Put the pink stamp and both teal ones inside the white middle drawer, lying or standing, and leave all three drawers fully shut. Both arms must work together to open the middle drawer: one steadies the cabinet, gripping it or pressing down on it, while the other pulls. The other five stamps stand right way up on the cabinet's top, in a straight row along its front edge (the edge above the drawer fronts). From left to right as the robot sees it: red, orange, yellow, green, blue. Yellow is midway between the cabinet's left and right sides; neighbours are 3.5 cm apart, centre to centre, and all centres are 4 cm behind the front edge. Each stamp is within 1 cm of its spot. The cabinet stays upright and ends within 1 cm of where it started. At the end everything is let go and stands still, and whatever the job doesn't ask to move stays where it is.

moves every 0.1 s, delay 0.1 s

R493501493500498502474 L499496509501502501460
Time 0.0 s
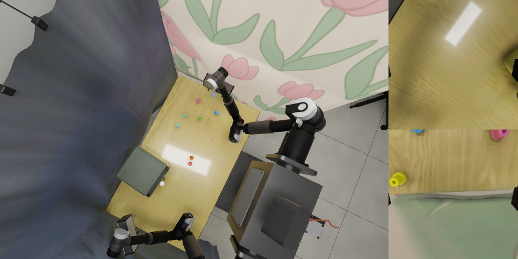C583 R532789339500600499412500547082e562783291 L422786160501600503474497596082e480776152

R485503484500496505474 L499493518503505502460
R475505472501494509493 L497486532505508504460
R467506463501492512500e515508474 L496481543506510505460
R461507454501490513500e523511473 L495476552506513506476e492489510
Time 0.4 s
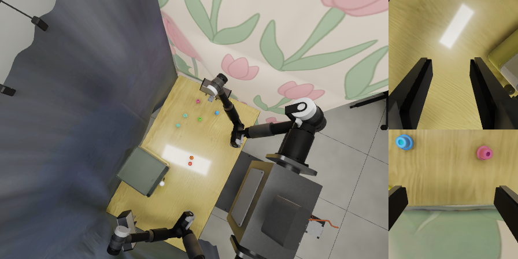C583 R521790329487599500408488538058e565784283 L421780172496599510483490598008e479773156

R458508451503489514500 L494474558507514508493e490488507
R458508446503488515500 L494479557507514509500
R461507443503488516500e539514479 L494484555506513508500
R465506442505489516500e545514483 L496492556505512508500
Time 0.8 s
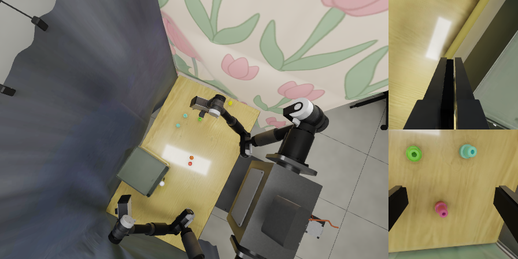C583 R502793308464593502409464521058e577789271 L417770196486597522505479598000e477769160

R469505440506489515500 L496498555505512508500e493500493
R474504437506489515500 L497502550504511507500e487502485
R477503435506490514500e544510497 L495503544502510507500
R483502433506490514500e541510511 L498503534502507505500
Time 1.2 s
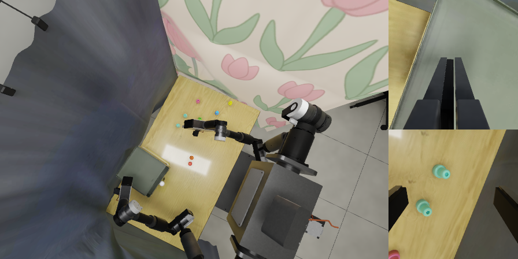C583 R488793282442581505419441503058e595793264 L414769219478592532524473593000e474767160

R488500434508490514500 L500502523502505504500e490500488
R490500432508491513500 L501503511501503501500e485500482
R491500431508492514500e520505516 L500503500
R489501432509492514500e509505523 L501502500
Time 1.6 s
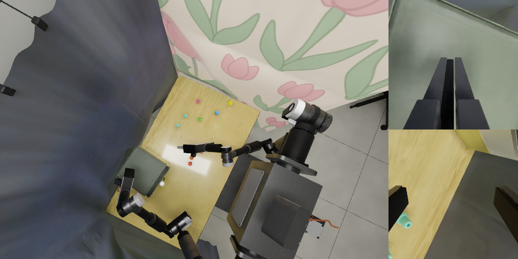C583 R482792254424565506435426485058e608795266 L414769225477591535529472592000e471767157

R486503435511492514500 L502503501e490499488
R482505435510493514500 L502503501e487499484
R480507435510494514500e481499504 L500502498
R480507443509495513500e472498505
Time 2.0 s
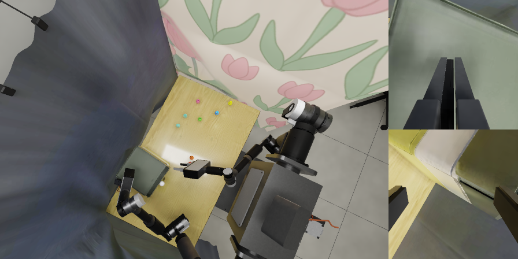C583 R474794227411545508455418465057e607796269 L414769225477591534528473592000e468767153

R480506451509495512500
R485505464506497508500 Le487496485
R490503475503498505500 Le486496484
R495501487e485497503 L499500498
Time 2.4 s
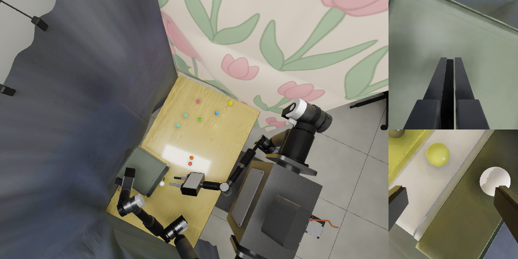C583 R467797212405532508468417454057e598794270 L414770225477591534529473592000e467766152

R499498495e490499505
R499498498
R500499498
R500499498
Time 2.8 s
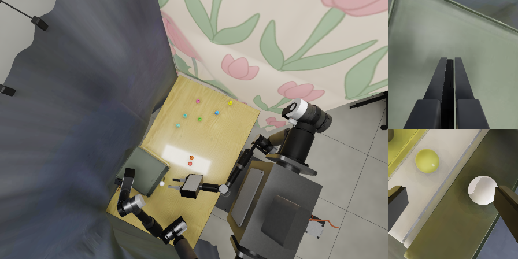C583 R466797211405531508469417453057e595794270 L415770225478591534529473592000e466766150

R500499498
hold
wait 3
R493496495 L500512500
R487491490 L500522500
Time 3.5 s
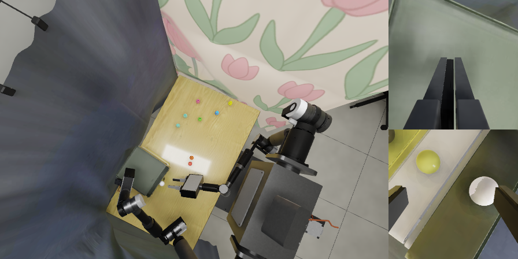C583 R465796210405531508469417454057e593793270 L414770226477590536529472591000e466767149

R479488491 L501524500
R474488495e467490501 L501524500
R479492503e469492510 L501517499e500506488
R484496507 L501510499e497502490
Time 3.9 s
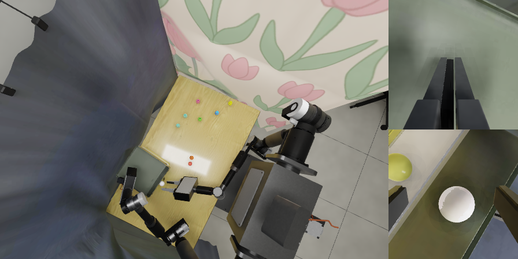C583 R456792209405531507469417454057e585791268 L415780226477591535529472592000e468770146

R487499508 L499506498
R489499508 L500504499
R490499507e482495514 L501503499
R490500507e480494516 L501503499
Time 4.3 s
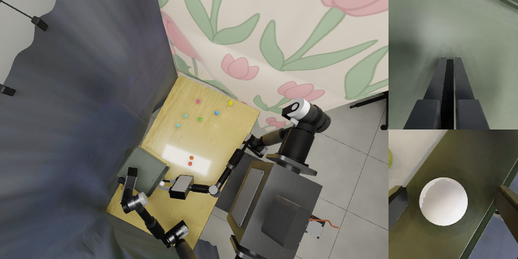C583 R451792211405531507469416455057e579789272 L415781226477591535529472592000e468771144

R491498506 L501503499
R494499504 L501503499
R495500503
R495500503e487495510 Le496498496
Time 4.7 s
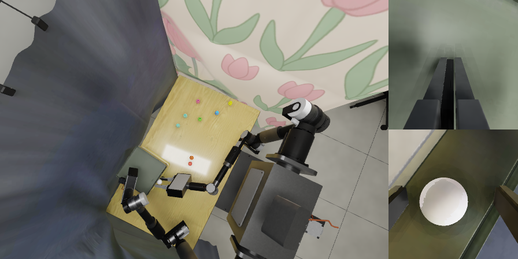C583 R449792213405531507469417454057e575788276 L415782226477591535529472592000e468772143

R497500502e488495509 Le496498496
R499498501
R508503494
R516507489
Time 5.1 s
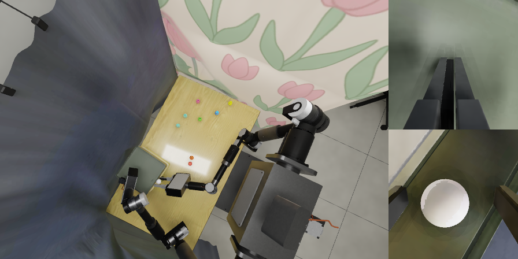C583 R449792213405530508469417454057e573787277 L415782225477591535529472592000e467772142

R517522488
R516536489e505503502
R504536498e498500506
R492529505
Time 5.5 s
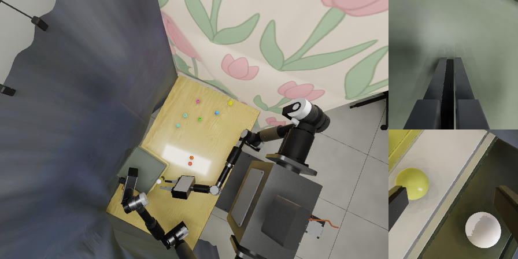C583 R454802209405531507469416455057e575788277 L415782225477591535529472591000e467772142

R487518510501500500493
R486511511501500500493
R491505507
R498500501
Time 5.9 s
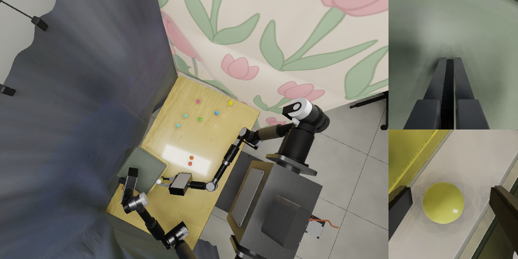C583 R449810213405531508469417453052e574788279 L415782225477591535529472591000e467772142

hold
hold
R499501501500500500485 L500501500
R499502502500500500485 L500502499
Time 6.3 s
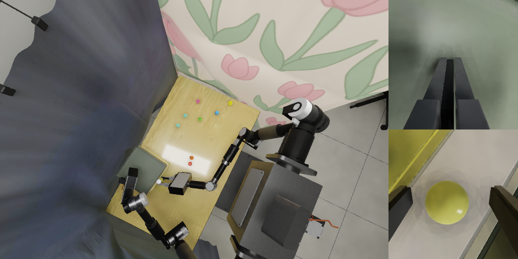C583 R449810213405531507469417454046e573787279 L415782225477591535529472591000e467772142

R499501501500500500495 L501502499
hold
hold
hold
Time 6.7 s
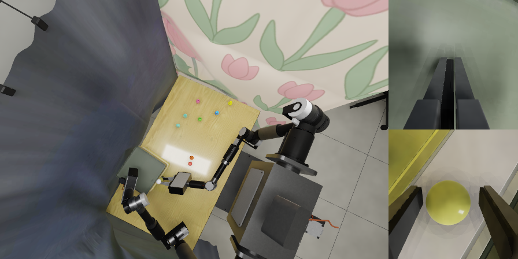C583 R449810213405531507469417454037e573787279 L415782225476590536529472591000e467772142

hold
L500502499
L501503499
L501502499
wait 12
R500500500500500500463
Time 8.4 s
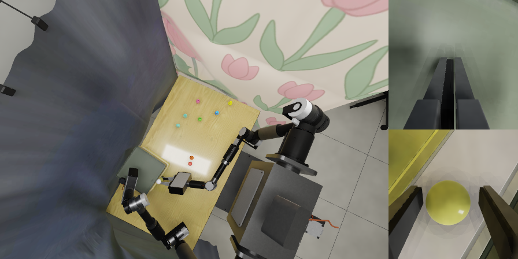C583 R449810213405531507469417454037e573787279 L415782225476590536529471591000e468772142

R501500500500500500463
R501500500500500500473
R500500499500500500473
R508500495500500500473
R516500490
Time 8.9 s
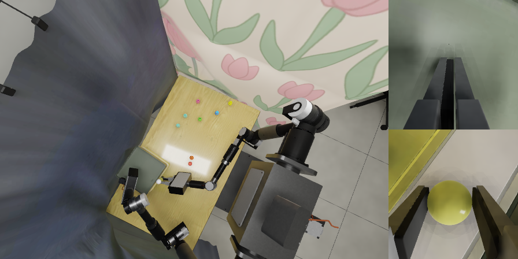C583 R450810212405531507469417454028e574788279 L415782225476590536529471591000e468772142

R525501484
R531501480
R532502478
R532501478
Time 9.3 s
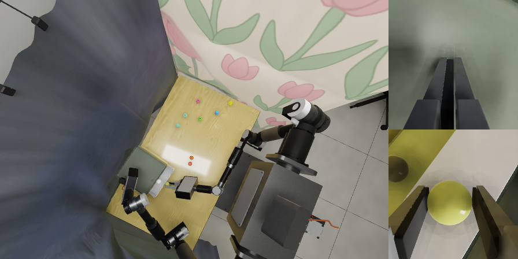C583 R462810205405531508470417454028e580790275 L415782225476590536529471591000e468772142

R532501479e522505484
R532501478e523505483
R526502483
R519501487
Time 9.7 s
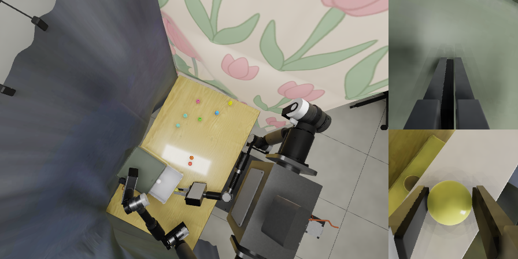C583 R473810197405530508470417453028e587792270 L415782225476590536529471591000e468772142

R510500493 L500501500
R503500498 L500499500
hold
hold
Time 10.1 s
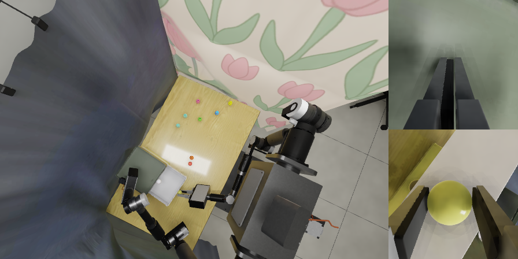C583 R477810194405530507470417453028e589792268 L415782225476590536529472591000e467772142

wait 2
R500500500500500500514
R500500500500500500513
R500500500500500500505
hold
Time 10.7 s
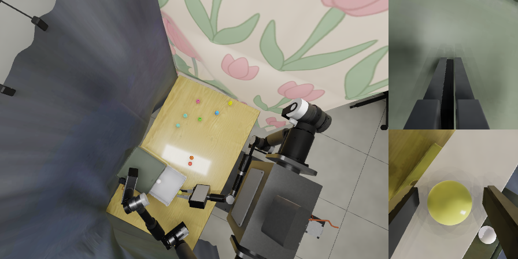C583 R477810194405531507470417453042e590792268 L415782225476590536529472591000e467772142

R509500496
R519499491
R532497496501500497500
R542494503501500495500
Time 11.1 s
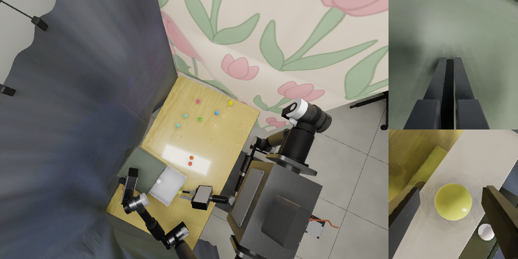C583 R484810193406532508468418453041e594793268 L415782225476590536529472591000e467772142

R542496525503499490500
R538498546506499484500
R525500557507499483509
R514500560506498483509
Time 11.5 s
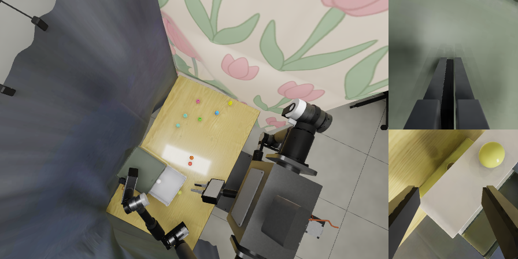C583 R500808209414551510453431446048e605796275 L415782225476590536529472591000e467772142

R506500536503499491500
R501499508
hold
hold
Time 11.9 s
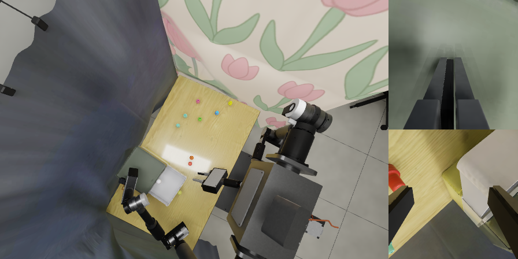C583 R502808219418557511448436444050e608797282 L415782225476590536529472591000e467772142

hold
R496500508
R491500517
R485501532
R481500541
R478502551501501495500
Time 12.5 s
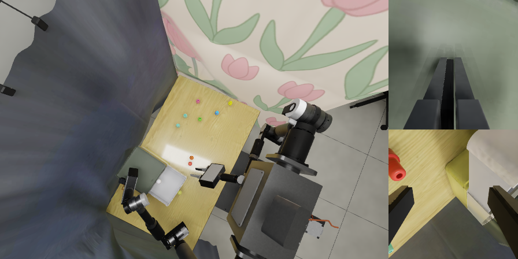C583 R497809230419557510448436444050e606797289 L415782225476590536529472591000e467772142

R477503557502501490500
R477502560502502485500
R479504560503502480500e467494505
R478502560503502479500e459491503
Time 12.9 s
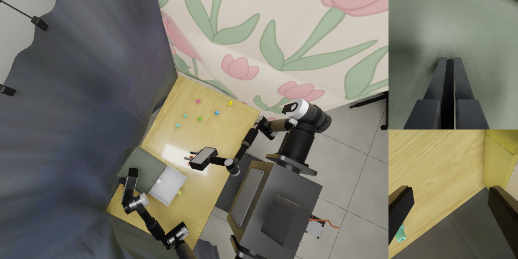C583 R488811256435575514433453442050e596795298 L415782225476590536529472591000e467772142

R478502559503502478500
R478503559503502478500
R478504558503502478500
R480508551503502481500
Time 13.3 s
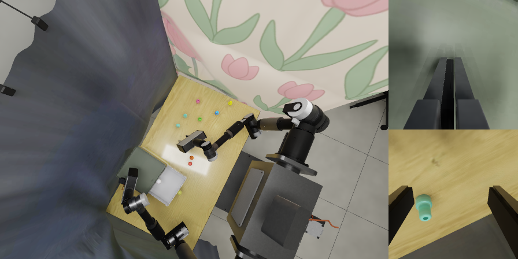C583 R481815281467593519420483443050e577789302 L415782225476590536529472591000e467772142

R482511543503502484500
R488511530502501488500
R491508520501501492500
R496504510501500496500
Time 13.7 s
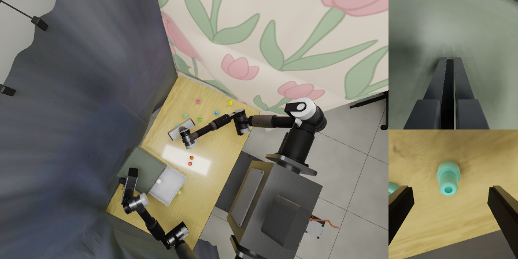C583 R476819295485596522417499444050e565782306 L415782225476590536529472591000e467772142

R499500502e498497506
Re499498505
hold
hold
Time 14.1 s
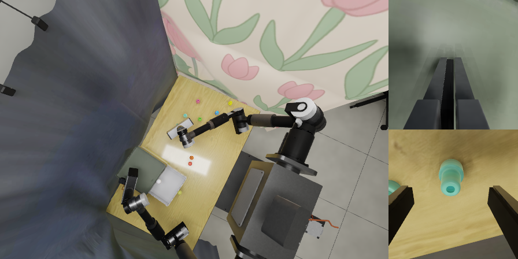C583 R475820295487597522417502444050e563780307 L415782225476590536529472591000e467772142

hold
R497511504
R495522508
R496524509
R496523508
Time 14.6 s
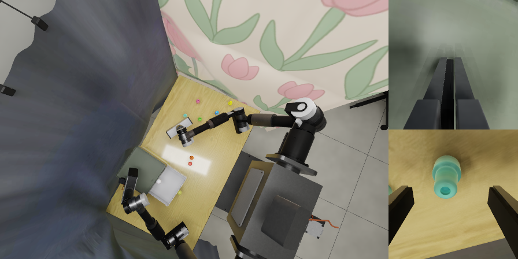C583 R473827298486597522417501444050e564781308 L415782225476590536529472591000e467772142

R499513505500500500460
R501503502500500500460
R500500500500500500477
R500500500500500500483
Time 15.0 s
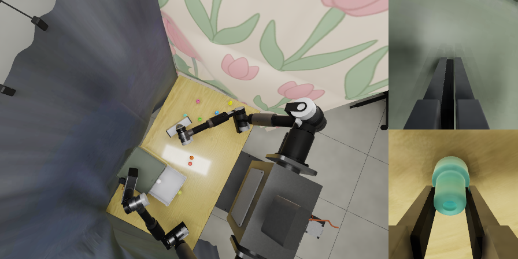C583 R473830299487597522417501444017e565781309 L415782225476590536529472591000e467772142

R500500500500500500484
R500500500500500500484
R500490500
R500479500
R499465494500499500490
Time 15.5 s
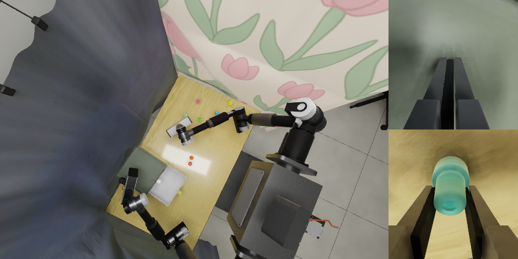C583 R473826300487597522417502444017e563780308 L415782225476590536529472591000e467772142

R499455489500497500490
R498458467498483498490
R499466448497470496490
R499470441498467497490
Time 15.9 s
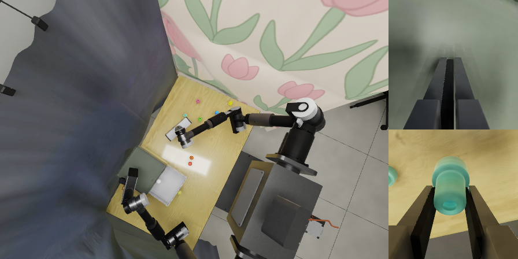C583 R473809286486598516433503425017e557775307 L415782225476590536529472591000e467772142

R499471440498467498490e479483493
R500472440498468499490e478481493
R499472442498468500490
R500475439498466501490
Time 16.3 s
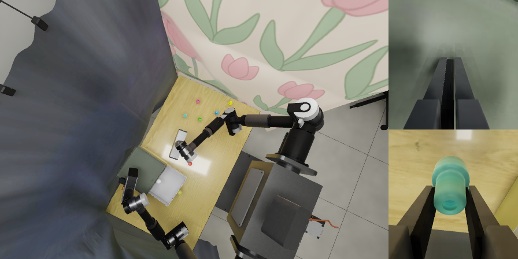C583 R473799263484598507472502404017e549769303 L415782225476590535529472591000e467772142

R501478437499466502490
R502485436499467503490e480479488
R502490435499468503490e481478489
R502498441500470504490
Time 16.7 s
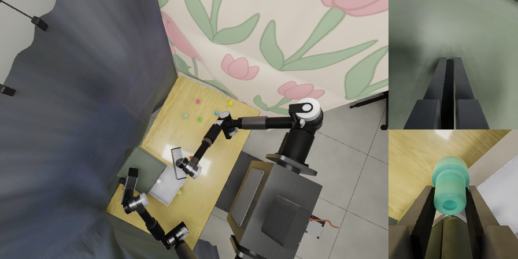C583 R474791235481598494525499403017e541762297 L415782225476590535529472591000e467772142

R502503442499470505490
R502518461500481503490
R500530479500492502490
R499535490500497500490e503503505
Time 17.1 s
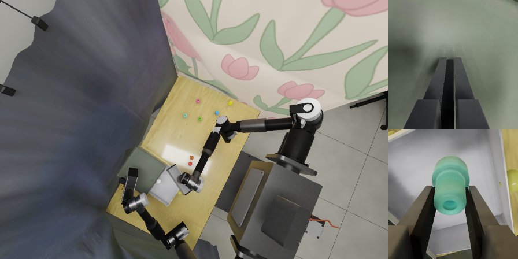C583 R474797213478596486558501419017e538758291 L415782225476590535529472591000e467772142

R499536497e502502509
R498526502
R500517501
R500510500
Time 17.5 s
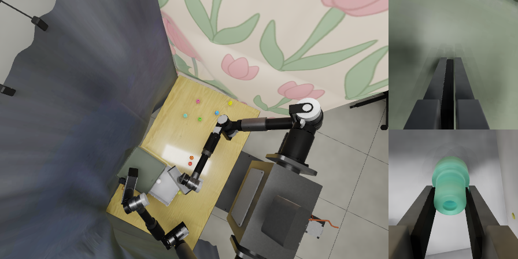C583 R473809212479597486558501419017e539760292 L415782225476590535529472591000e467772142

R501507501e497495507
R501504501500500500514e494492509
R499501502501500500514
hold
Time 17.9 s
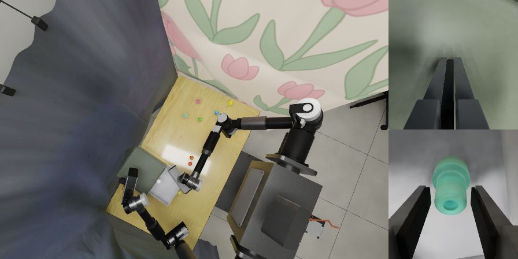C583 R473811213479597486558501419032e539759294 L415782225476590535529472591000e467772142

hold
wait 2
R501490501
R501480501
R501469505
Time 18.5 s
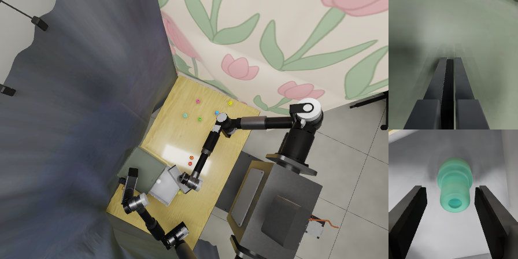C583 R473808214479597487558501419032e537757295 L415782225476590535529472591000e467772142

R503461510
R503473532507496497500
R503487552513492494500
R503497561513493493519
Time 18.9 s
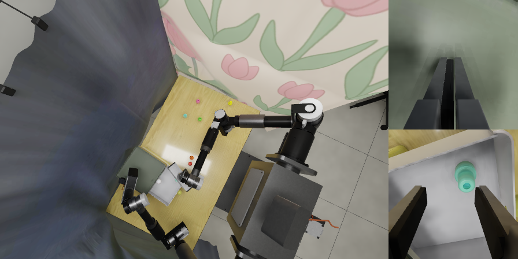C583 R476796226485599495564506423032e534751300 L415782225476590535529472591000e467772142

R503504563512494493519
R503510563513493491500e505503516
R504514563514492490500e505505510
R505517559513492490500
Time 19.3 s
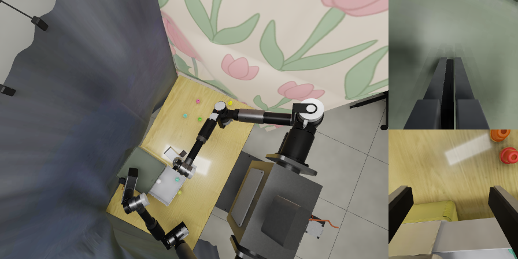C583 R478799253498599514574511433050e534749308 L415782225476590535529472591000e467772142

R504518560513492490500
R504519561512493490500e507505512
R505519561512493489500e508509510
R507521559511493488500
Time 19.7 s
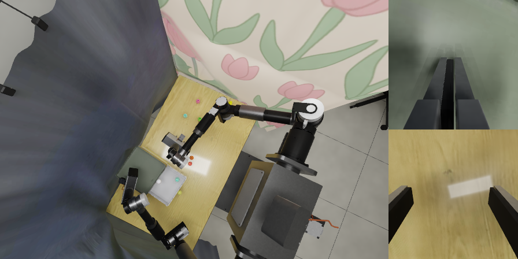C583 R480807279511594533583509445050e536749314 L415782225476590535529472591000e467772142

R505521559512493488500
R504520553511495489500e505506503
R504519546508496491500e506510500
R504517530505497493500
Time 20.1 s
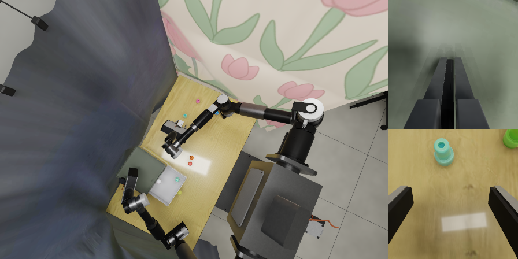C583 R482816303522585548589503454050e538750316 L415782225476590535529472591000e467772142

R503513521504498495500
R501506510502499498500
hold
hold
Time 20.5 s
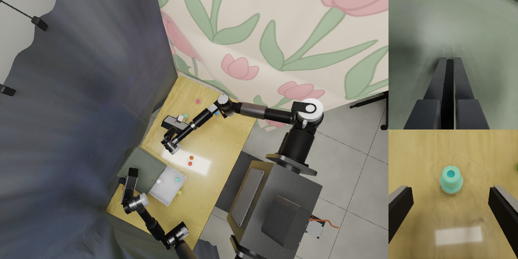C583 R483819308525582552590500456050e539752317 L415782225476590535529472591000e467772142

hold
R502507504
R504513508
R506518512
R507521514
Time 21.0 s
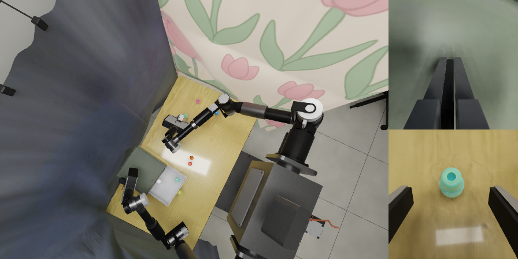C583 R484823310525582552590501456050e540753318 L415782225476590535529472591000e467772142

R506518512e511514501
R505515509e510514499
R504509502500500499460
R501502500500500500460
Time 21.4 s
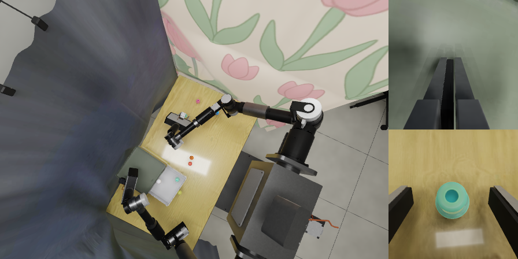C583 R486830315525582552590500456024e544758319 L415782225476590535529472591000e467772142

R500500500500500500476
R500500500500500500483
R500499500500500500484
R500499500500500500484
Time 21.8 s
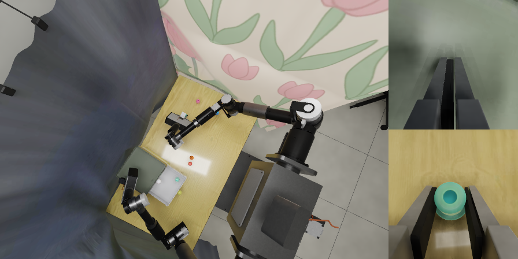C583 R486830315525581552590500456017e544757319 L415782225476590535529472591000e467772142

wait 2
R501490500
R500479500
R498465494499498500490
R497455489498497500490
R491462468491483500490e498498498
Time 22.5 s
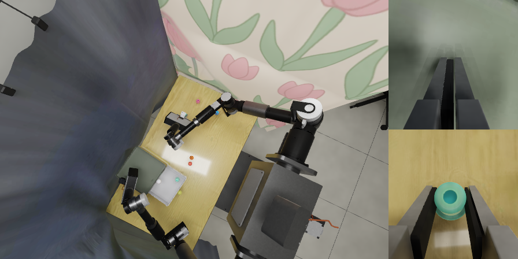C583 R486816313525582552591499458017e543755320 L415782225476590535529472591000e467772142

R487471449486470499490e500503494
R488477440486467499490
R487477439488466501490
R487477439491465502490
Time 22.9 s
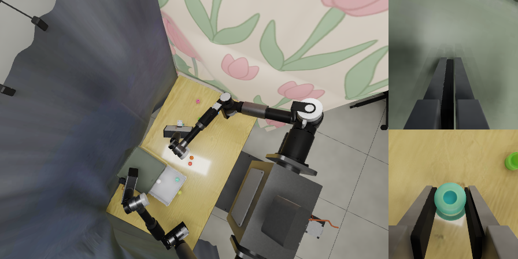C583 R481805289503591541600494507017e541754318 L415782225476590535529472591000e467772142

R486478438493465503490e493500482
R486477438495465504490e494501479
R488478436496464505490
R488481438499464507490
